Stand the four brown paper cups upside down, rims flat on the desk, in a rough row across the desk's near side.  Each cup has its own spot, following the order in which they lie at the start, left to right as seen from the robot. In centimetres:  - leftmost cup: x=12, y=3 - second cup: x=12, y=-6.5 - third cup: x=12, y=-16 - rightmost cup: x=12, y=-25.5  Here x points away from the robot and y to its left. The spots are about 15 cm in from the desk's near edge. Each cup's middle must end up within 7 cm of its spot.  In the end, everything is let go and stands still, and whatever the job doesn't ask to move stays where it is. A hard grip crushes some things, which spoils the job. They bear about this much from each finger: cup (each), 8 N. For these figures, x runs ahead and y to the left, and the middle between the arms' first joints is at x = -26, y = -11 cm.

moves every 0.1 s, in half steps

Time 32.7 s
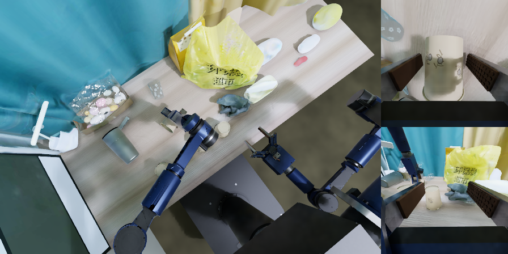C580 R565711282431511572572500569074 L484740300474594523577534447072

L500500500500502500484
L500500500500500500488
hold
hold
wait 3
L500490500502500501500
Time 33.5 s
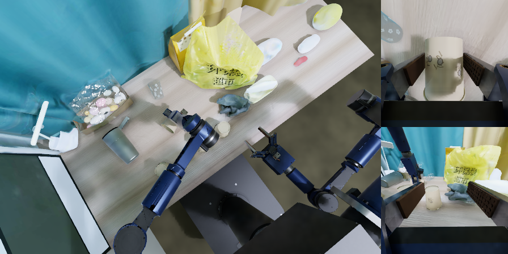C580 R565711282431511572572500569074 L484740300475594523577534446061

L500480497503498502500
L500462493511494506500
L503450490518492509500
L504454485530488510500
L504458481538480509500
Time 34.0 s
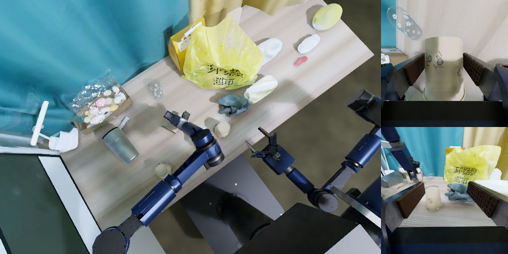C580 R565711282431511572572500569074 L485729297466586537579548462061

L503468472544478505500
L502474471549476501500
L500480463550476497500
L501482458552476491500
L499488454552478487500
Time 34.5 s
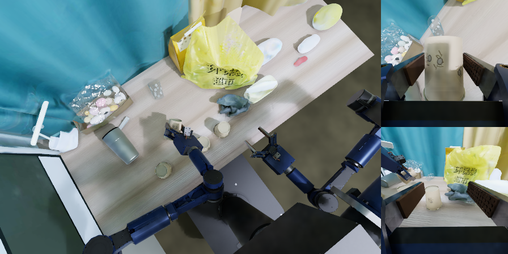C580 R565711282431511572572500569074 L486722290456565562584554503061

L497492450549478484500
L497498448547478480500
L501502446548480479500
L504512448547484477500
L507522450545486476500
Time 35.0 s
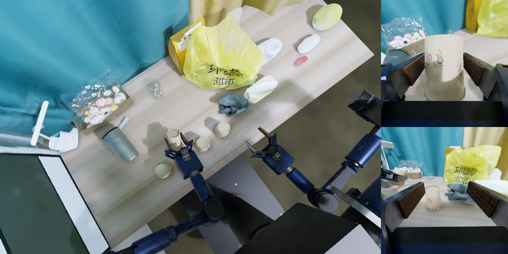C580 R565711282431511572572500569074 L485720277452537579588523543061

L513532460538490479500
L521540468533494482500
L519530482522498487500
L514524488513500492500
L506510495507500498500
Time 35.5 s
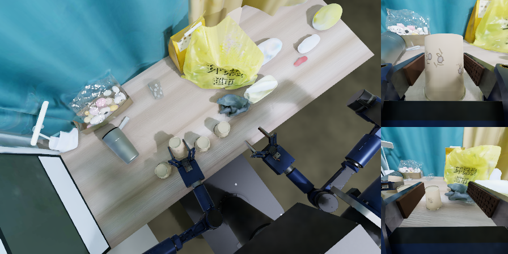C580 R565711282431511572572500569074 L488727272453524585587501549061

L502504497
hold
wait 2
L502502497
L503504492
L508508486
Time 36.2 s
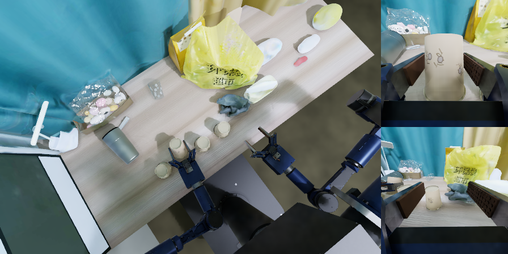C580 R565711282431511572572500569074 L489728271453524585587500549061

L512512481
L515514476
L515514474
L514512475
L512512477
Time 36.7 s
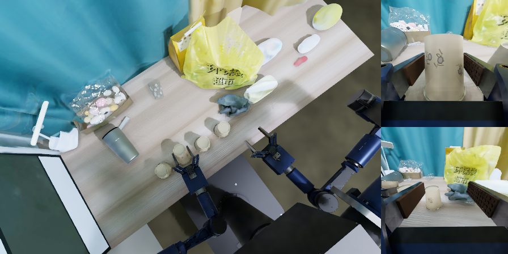C580 R565711282431511572572500569074 L493730264453523585588501548061

L510510483
L507508488
L503506492500500500515
L501502496500500500515
L501500498500500500511
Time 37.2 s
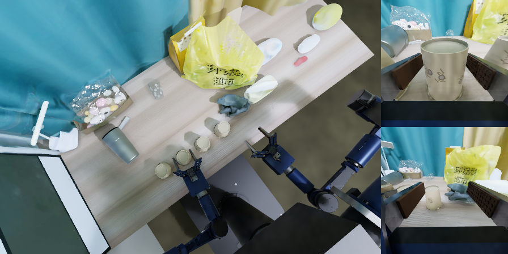C580 R565711282431511572572500569074 L494732262453524585587501548072

hold
hold
hold
L501488498
L502474497500498500500
L504448491
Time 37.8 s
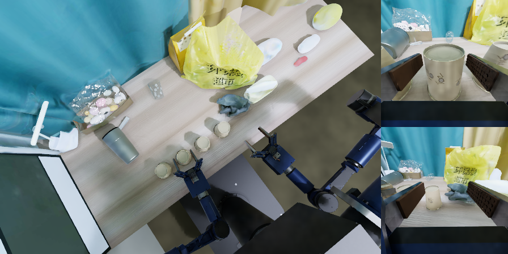C580 R565711282431511572572500569074 L495728261452524585587501549074

L508428486503498500500
L512418484501498498500
L514414481
L513414482
L511418486500502500500
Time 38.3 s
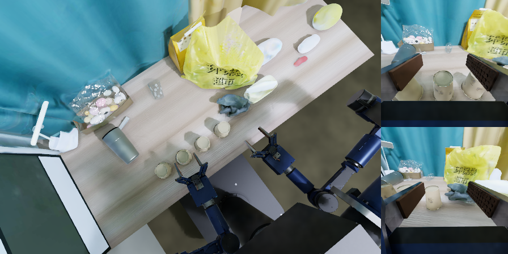C580 R565711282431511572572500569074 L498706256452524584587500550074

L516454472
L521488458
L518504463
L511502476498502499500
L506500489
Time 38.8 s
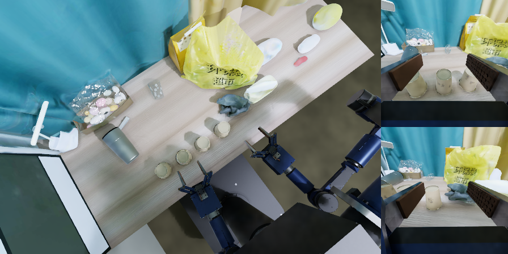C580 R565711282431511572572500569074 L502702249453524585587500548074

L501502496
hold
hold
hold
hold
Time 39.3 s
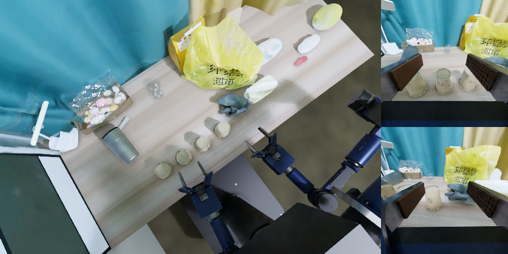C580 R565711282431511572572500569074 L502702249453524585588500548074

hold
hold
hold
hold
hold
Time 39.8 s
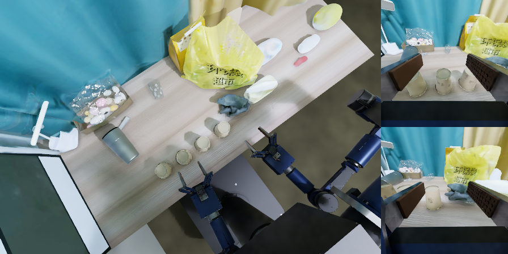C580 R565711282431511572572500569074 L502702249453524585588500548074

hold
hold
hold
hold
hold
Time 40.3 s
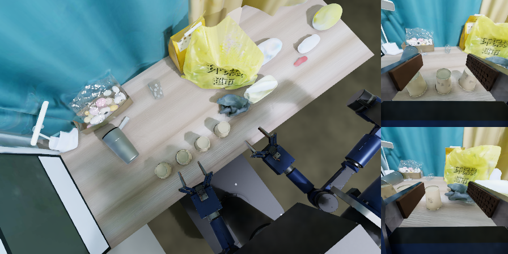C580 R565711282431511572572500569074 L502702249453524585588500548074

done
